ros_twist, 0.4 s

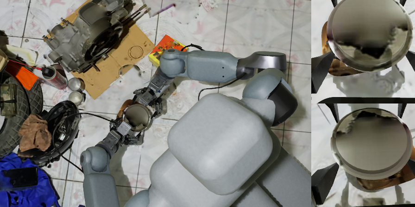R 285 -3 88, -9 65 -76, 99 14 0, 95. L 274 64 86, 9 -64 -76, -99 -15 0, 96. Camera 78 116 1739, 12 -11 -99, -69 -72 0

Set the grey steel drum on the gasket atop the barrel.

right_twist: {linear: {x: 0.037, y: 0.006, z: -0.011}, angular: {x: 0.00, y: 0.00, z: 0.00}}
right_gripper: {position: 0.084}
left_twist: {linear: {x: 0.036, y: 0.004, z: -0.012}, angular: {x: 0.00, y: 0.00, z: 0.00}}
left_gripper: {position: 0.085}
